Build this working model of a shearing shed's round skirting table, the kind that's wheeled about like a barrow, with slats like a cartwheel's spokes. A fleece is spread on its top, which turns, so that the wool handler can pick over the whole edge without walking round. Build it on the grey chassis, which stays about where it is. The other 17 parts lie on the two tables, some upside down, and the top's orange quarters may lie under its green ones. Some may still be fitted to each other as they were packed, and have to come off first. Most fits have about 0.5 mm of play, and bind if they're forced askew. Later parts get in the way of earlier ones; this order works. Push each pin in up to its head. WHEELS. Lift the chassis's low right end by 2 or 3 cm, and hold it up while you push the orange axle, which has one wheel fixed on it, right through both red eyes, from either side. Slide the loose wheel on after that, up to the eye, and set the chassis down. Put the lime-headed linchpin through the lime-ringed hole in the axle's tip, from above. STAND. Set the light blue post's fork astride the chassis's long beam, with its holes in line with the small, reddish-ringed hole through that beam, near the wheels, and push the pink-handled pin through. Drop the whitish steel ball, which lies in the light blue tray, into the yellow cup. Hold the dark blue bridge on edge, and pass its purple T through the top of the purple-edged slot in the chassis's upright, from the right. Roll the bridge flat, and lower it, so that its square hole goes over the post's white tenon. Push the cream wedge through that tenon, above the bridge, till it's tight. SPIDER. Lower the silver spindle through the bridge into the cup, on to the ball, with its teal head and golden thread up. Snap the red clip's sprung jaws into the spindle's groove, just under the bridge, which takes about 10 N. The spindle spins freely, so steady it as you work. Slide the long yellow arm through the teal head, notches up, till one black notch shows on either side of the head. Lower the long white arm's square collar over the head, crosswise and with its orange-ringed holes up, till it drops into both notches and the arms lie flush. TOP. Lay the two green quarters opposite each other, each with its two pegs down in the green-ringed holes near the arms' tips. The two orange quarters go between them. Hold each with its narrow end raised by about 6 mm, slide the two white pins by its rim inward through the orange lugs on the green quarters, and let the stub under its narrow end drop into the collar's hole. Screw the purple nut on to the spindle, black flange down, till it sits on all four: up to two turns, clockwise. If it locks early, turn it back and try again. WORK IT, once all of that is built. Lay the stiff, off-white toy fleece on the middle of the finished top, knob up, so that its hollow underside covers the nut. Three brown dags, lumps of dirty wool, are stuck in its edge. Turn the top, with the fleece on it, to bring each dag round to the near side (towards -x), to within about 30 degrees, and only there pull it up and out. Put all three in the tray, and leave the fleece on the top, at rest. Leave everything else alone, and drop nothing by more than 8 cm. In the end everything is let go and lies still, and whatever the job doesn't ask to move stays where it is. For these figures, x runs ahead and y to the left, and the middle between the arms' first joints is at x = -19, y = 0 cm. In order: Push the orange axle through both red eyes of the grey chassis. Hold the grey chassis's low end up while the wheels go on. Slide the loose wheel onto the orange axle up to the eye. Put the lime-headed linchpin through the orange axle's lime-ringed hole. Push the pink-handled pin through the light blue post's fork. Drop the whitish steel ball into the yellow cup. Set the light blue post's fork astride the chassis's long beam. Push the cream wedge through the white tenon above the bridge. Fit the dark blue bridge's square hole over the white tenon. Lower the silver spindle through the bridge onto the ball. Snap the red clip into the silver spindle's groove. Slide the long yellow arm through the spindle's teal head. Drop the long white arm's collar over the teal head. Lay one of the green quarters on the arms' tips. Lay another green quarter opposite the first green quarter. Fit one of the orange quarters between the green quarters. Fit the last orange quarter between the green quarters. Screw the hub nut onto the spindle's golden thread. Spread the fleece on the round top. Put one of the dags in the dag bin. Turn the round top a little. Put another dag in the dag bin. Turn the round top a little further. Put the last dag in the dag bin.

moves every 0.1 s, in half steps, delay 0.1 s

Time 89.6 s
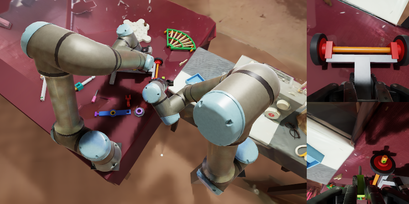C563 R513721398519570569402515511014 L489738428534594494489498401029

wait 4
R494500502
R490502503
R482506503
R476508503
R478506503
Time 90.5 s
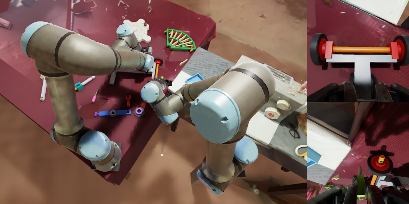C563 R510721399518570569402515511014 L489738428534594494489498401029

R480506503
R482506503
R478506503
R482504503
R484506501
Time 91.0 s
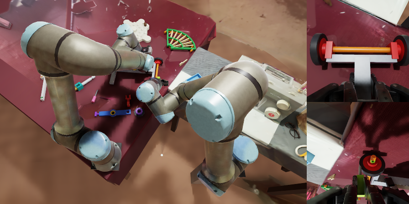C563 R506722400518570569402515511014 L489738428534594494489498401029

R486506503
R486506501
R488504503
R488504501
R490504503
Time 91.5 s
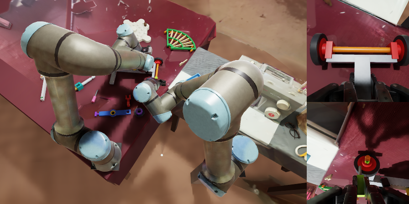C563 R503723400518570569402515511014 L489738428534594494489498401029

R492504500
R494504500
R494502500
R494504500
R494504500
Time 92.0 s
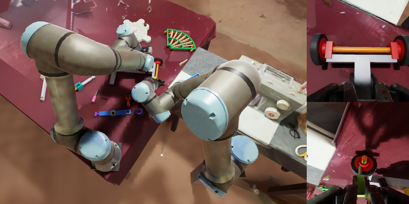C563 R501723401518570569402515511014 L489738428534594494489498401029

R494504500
R494502500
R494502500
R494504500
R494504502
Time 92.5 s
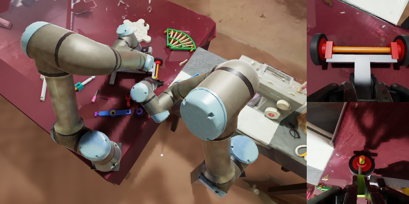C563 R500724401518570569402515511014 L489738428534594494489498401029

R494504500
R496502500
R498504500
R500506502
R500508502
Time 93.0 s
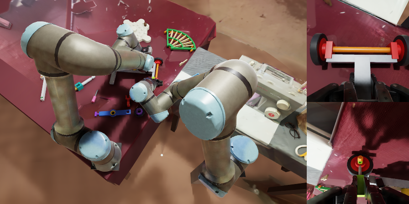C563 R499724401518570569402515511014 L489738428534594494489498401029

R500506502
hold
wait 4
R500502500
R500504500
R500506500
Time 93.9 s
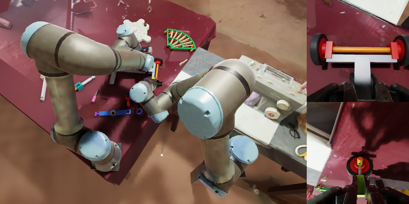C563 R499725401518570569402515511014 L489738428534594494489498401029

R500506498
R502506498
R502506498
R502506498
R502506500
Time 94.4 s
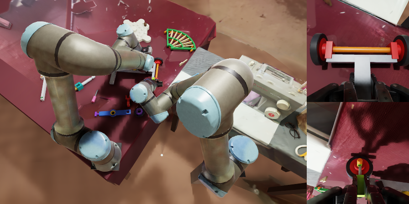C563 R499726401518570569402515511014 L489738428534594494489498401029

R502508498
R502508498
R502510498
R502508498
R502510498
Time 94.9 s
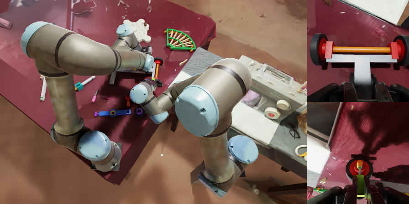C563 R499728401518570569402515511014 L489738428534594494489498401029

R502508498
R502508498
R502508498
R502510498
R502510498
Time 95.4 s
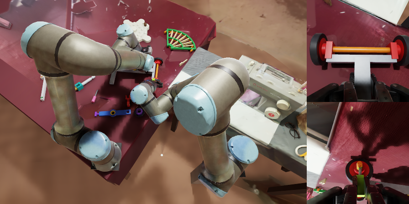C563 R499729401518570569402515511014 L489738428534594494489498401029

R504510498
R504512496
R504512496
R504512496
R504514494
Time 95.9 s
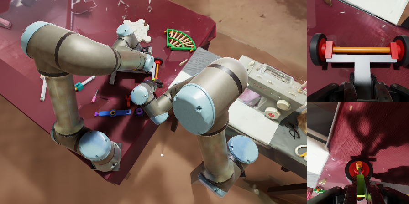C563 R499729402518569570402514511014 L489738428534594494489498401029

R504516494
R504516494
R504518494
R504520494
R504520494
R504520496
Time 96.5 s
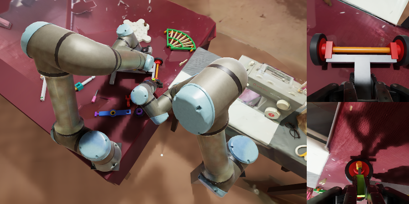C563 R499729402518569570402514511014 L489738428534594494489498401029

R504516494496500498485
R502512498498500500486
R502500498500500500486
hold
hold
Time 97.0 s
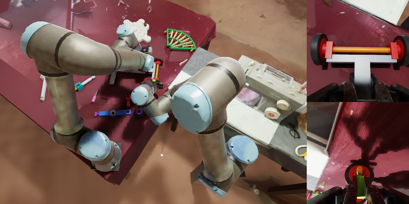C563 R500732401518570569402515511014 L489738428534594494489498401029

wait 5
R500498500
R498498500
hold
R498500500
R500500500
R500500498502500500490
R500500498504498500490
hold
hold
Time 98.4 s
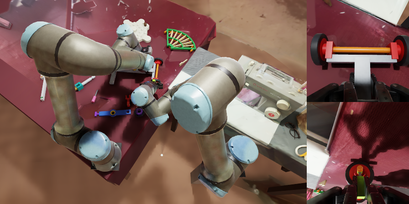C563 R500731401518569570402515511014 L489738428534594494489498401029

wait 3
R500504500
R500504500
R500506500
hold
R500504500
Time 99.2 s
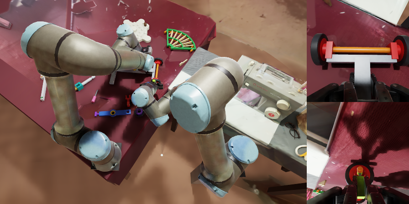C563 R500732401518569571402515510014 L489738428534594494489498401029

hold
R500504500
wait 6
R500502500
R500504500
R502504500
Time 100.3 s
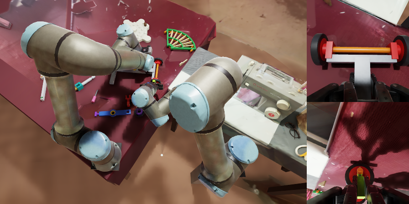C563 R500732401518569571402515510014 L489738428534594494489498401029

R502504500
L500500500500500502518
L500500500500500502519
L500500500500500502518
L500500498500500500513
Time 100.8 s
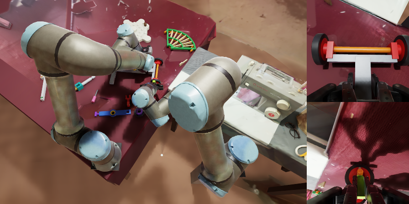C563 R500733401518569571402515510014 L489738428533594495489498401041

hold
hold
hold
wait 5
R500500500502500500514 L496492500
R500500500502500500513 L494482502
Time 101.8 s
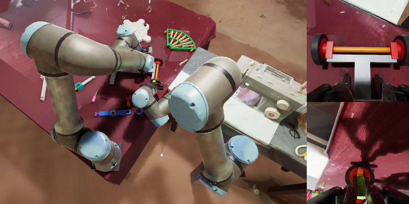C563 R500733401518569571402515510014 L489738428533594495489498401048

R498498498502500500513 L490472503
R498498494500500500505 L490468505
R498496492 L488468505
R498494494 L488466505
R498496496 L492478504
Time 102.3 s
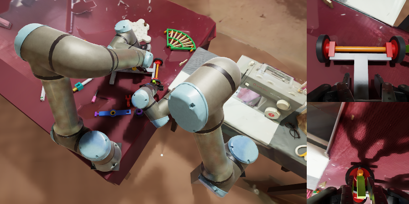C563 R500733400518568571402516510027 L487732428533594494489498401048

R497492490 L492476502500500500486
R499488482 L492476504500500500486
R497486476 L490468505500500500487
R503486476 L494480504
R507484476 L498490502
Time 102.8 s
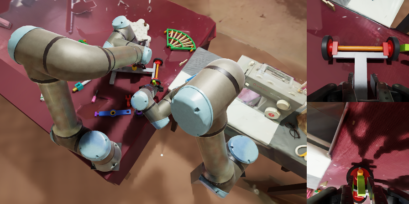C563 R500731397518568571402516510027 L485727429533594494489498401034

R511484477
R513484485
R516486491
R518486495
R516488495
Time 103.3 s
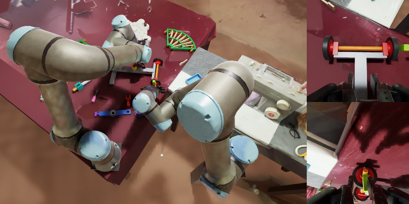C563 R502728393518568571402516510027 L485726429533594494489498401034

R514488497
R512488497
R508486500500500502505
R504486500500500502505
R502486500
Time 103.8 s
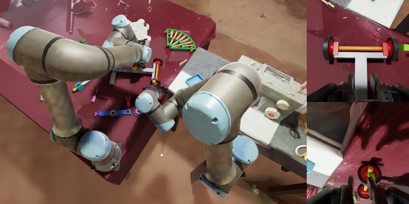C563 R505726392518568571402515510032 L485726429533594494489498401034

R500488500
R500488500
R500490502
R500490502
R500490502
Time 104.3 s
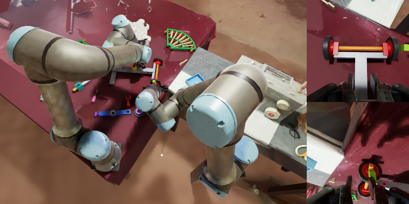C563 R505724392518569571402515510032 L485726429533594494489498401034

R500490502
R498490502
R498492502
R498492502
R500492500
